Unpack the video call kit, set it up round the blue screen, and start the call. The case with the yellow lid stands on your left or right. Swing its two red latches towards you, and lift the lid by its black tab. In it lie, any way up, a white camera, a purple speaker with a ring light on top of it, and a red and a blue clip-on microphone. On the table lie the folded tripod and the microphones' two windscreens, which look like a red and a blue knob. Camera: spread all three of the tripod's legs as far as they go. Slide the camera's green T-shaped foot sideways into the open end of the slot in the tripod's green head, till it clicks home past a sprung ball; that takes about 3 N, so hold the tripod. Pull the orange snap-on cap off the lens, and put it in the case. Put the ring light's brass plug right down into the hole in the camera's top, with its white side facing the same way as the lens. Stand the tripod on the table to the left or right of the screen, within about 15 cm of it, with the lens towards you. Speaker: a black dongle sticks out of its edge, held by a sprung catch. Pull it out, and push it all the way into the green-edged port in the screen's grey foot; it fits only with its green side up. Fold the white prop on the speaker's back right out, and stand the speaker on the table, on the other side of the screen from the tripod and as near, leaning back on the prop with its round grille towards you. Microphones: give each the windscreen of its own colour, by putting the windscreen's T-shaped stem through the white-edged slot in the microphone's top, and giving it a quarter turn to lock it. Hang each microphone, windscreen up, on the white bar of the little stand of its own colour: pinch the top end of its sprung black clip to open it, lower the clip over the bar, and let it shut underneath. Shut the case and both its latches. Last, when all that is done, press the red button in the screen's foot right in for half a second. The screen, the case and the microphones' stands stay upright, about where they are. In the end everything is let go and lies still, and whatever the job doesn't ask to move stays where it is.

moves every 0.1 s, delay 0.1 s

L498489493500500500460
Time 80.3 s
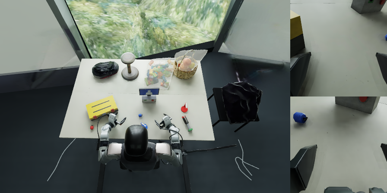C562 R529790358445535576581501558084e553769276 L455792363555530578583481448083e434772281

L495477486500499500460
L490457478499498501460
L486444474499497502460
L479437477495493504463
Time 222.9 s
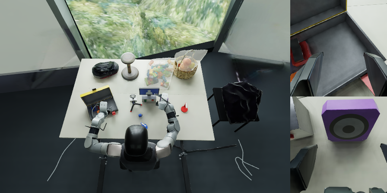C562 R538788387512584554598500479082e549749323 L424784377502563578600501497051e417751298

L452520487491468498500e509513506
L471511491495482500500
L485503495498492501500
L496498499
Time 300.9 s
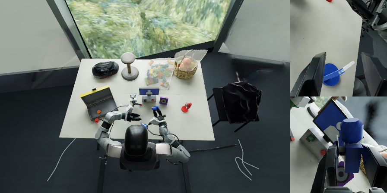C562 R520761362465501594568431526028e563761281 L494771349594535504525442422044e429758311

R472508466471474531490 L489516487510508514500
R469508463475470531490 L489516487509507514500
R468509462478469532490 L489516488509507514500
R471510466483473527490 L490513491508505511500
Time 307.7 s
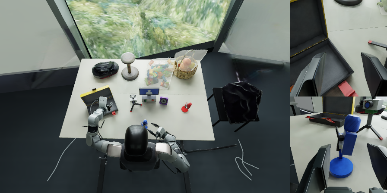C562 R508778335418502557557500582047e561760268 L432761380516553583599493486044e419750304

L428481540508459507500
L438487532506465506500
L449491525505471505500
L470497513502483504500
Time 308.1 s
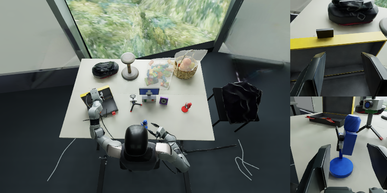C562 R508778335418502557557500582047e561760268 L411754394474544586595497530044e424748314

L486499506500492503500
L496499502500498503500
L500497502
L502496502
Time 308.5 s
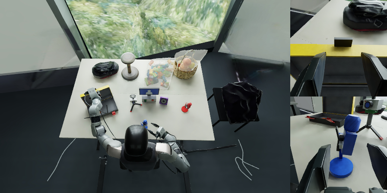C562 R508778335418502557557500582047e561760268 L405754396464543583591499540044e426747317

L502497502
L502498501
L501498501
L501497501
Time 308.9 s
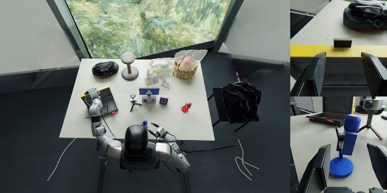C562 R508778335418502557557500582047e561760268 L405754397464542583592500540044e426747317

hold
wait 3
L496505508
L492510516
L488515520
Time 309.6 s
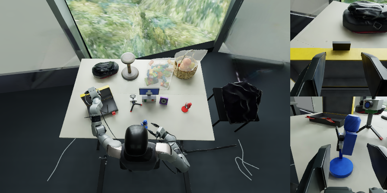C562 R508778335418502557557500582047e561760268 L405754398464541584592500540044e427746318

L486518520
L489513512
L493509504
L497505499
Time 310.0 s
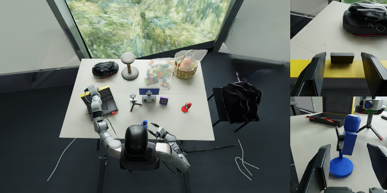C562 R508778335418502557557500582047e561760268 L401758404463541583591499541044e430742323

hold
hold
hold
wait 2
L499501500499499500474
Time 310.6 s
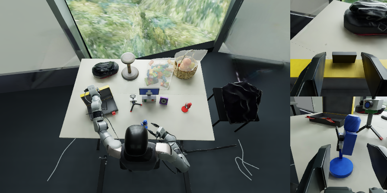C562 R508778335418502557557500582047e561760268 L401758404463542583591500540044e430742323

L500501500499499500474
L500501500500499500486
L501500500500500500489
L501500500500500500489
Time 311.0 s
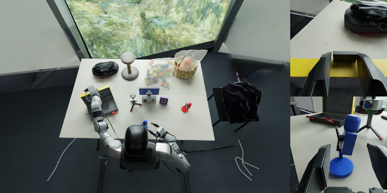C562 R508778335418502557557500582047e561760268 L401758404463542583591500541030e430742323

L501500500500500500489
hold
hold
hold
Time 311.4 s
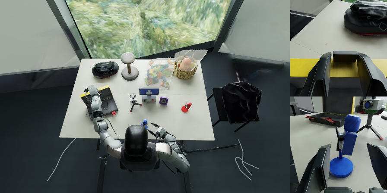C562 R508778335418502557557500582047e561760268 L401758404463542583591500541030e430742322

hold
L507498485
L514496470501500500490
L522496460502501500490
L525499457
